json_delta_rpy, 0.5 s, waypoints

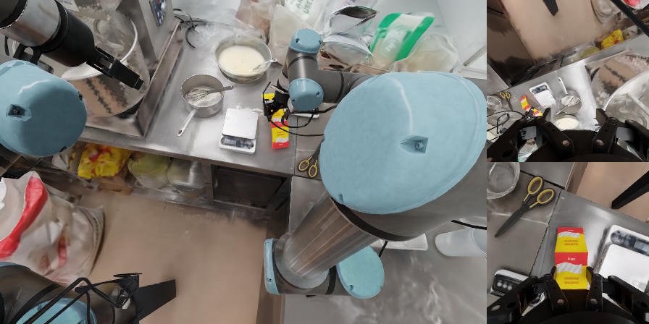R 513 -281 71, 0 0 -100, -3 100 0, 61. L 460 145 360, 33 -30 -89, 68 74 0, 88. Camera 57 -2 740, 40 -16 -90, -18 -98 10

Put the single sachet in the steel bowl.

{"right": {"position": {"x": 68.5, "y": 12.6, "z": 65.0}, "rotation": {"roll": -0.1, "pitch": -0.1, "yaw": 48.2}, "grip": 0.25}, "left": {"position": {"x": 88.6, "y": -179.3, "z": -80.0}, "rotation": {"roll": -2.8, "pitch": -1.4, "yaw": -37.0}}}
